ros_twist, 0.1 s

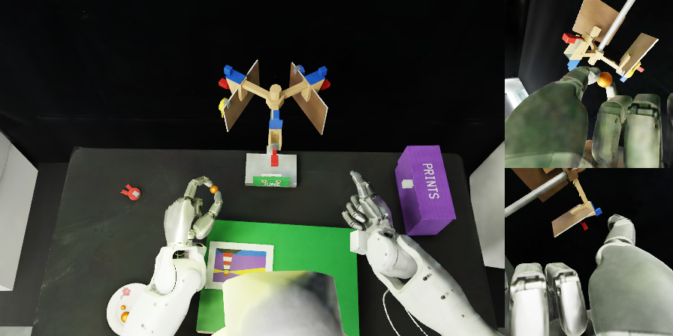R 534 -182 204, 68 68 27, -47 12 88, 93, tips -62 -45 199, -60 -153 199, -22 -77 99, -1 -79 92, 17 -86 81. L 494 150 219, 73 -66 -18, 69 69 23, 17, tips -42 86 193, -42 111 194, -20 76 100, 0 77 94, 19 84 83. Camera 49 44 1232, 45 1 -90, 2 -100 -1

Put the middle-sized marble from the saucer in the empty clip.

right_twist: {linear: {x: 0.000, y: 0.000, z: 0.000}, angular: {x: 0.00, y: 0.00, z: 0.00}}
right_gripper: {position: 0.095}
right_thumb: {thumb_x: 0.000, thumb_y: 0.000, thumb_z: 0.000}
right_index: {index_x: 0.000, index_y: 0.000, index_z: 0.000}
right_middle: {middle_x: 0.000, middle_y: 0.000, middle_z: 0.000}
right_ring: {ring_x: 0.000, ring_y: 0.000, ring_z: 0.000}
right_little: {little_x: 0.000, little_y: 0.000, little_z: 0.000}
left_twist: {linear: {x: 0.071, y: -0.161, z: 0.173}, angular: {x: -0.50, y: -0.23, z: -0.01}}
left_gripper: {position: 0.000}
left_thumb: {thumb_x: 0.000, thumb_y: 0.000, thumb_z: 0.000}
left_index: {index_x: 0.000, index_y: 0.000, index_z: 0.000}
left_middle: {middle_x: 0.000, middle_y: 0.000, middle_z: 0.000}
left_ring: {ring_x: 0.000, ring_y: 0.000, ring_z: 0.000}
left_little: {little_x: 0.000, little_y: 0.000, little_z: 0.000}
